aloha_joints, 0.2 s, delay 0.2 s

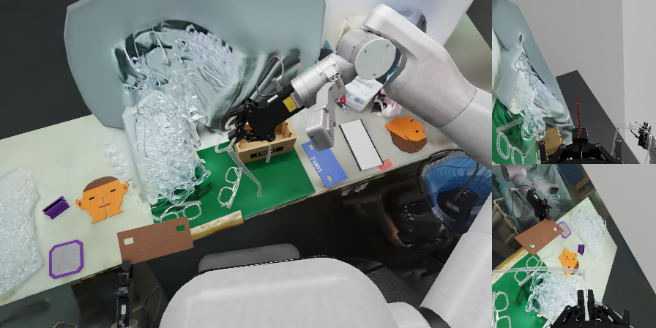R joints 95 49 -85 -95 47 -28 62, 355 5 395, -23 86 -45, 48 50 72, 4. L joints 71 8 -15 -110 -92 5 -65, 179 302 150, 96 -12 25, -27 -18 95, 3. Camera 119 20 844, 37 -5 -93, -15 -99 0
[1.231, 0.141, -0.270, -1.926, -1.610, 0.079, -1.140, 0.04, 1.650, 0.856, -1.475, -1.665, 0.815, -0.494, 1.075, 0.05]

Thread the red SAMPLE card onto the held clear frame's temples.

[1.231, 0.153, -0.235, -1.966, -1.569, 0.040, -1.146, 0.00, 1.684, 0.858, -1.521, -1.665, 0.828, -0.510, 1.058, 0.00]
